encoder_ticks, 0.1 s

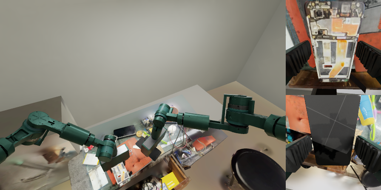R joints -34 94 12 -47 54 70 18, 425 -48 127, 8 7 -99, 75 -66 2, 69. L joints 22 84 32 -73 -76 52 -124, 361 149 41, -2 0 -100, 51 -86 -2, 74. Torso joints 61. Base. Camera 59 -1 892, 74 0 -68, 0 -100 0
1663,3112,2180,1515,2659,2848,2255,69,2301,3001,2412,1213,1180,2634,641,74,61,0,0,2048

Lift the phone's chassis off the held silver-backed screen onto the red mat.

1663,3112,2180,1515,2659,2848,2255,58,2301,3001,2412,1214,1180,2634,642,66,61,0,0,2048
